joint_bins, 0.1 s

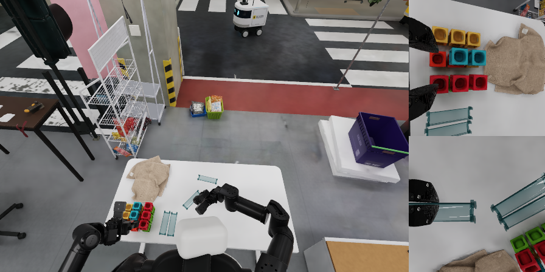R joints -66 -30 89 -90 14 2 44, 465 66 68, 16 54 -83, 53 66 53, 2. L joints 51 48 60 -141 111 70 43, 279 398 176, 50 0 -87, -1 -100 0, 52. Camera -74 -26 1335, 66 4 -75, 8 -100 1

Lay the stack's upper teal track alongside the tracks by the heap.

125 132 132 135 130 106 128 0 128 128 128 128 128 128 128 145
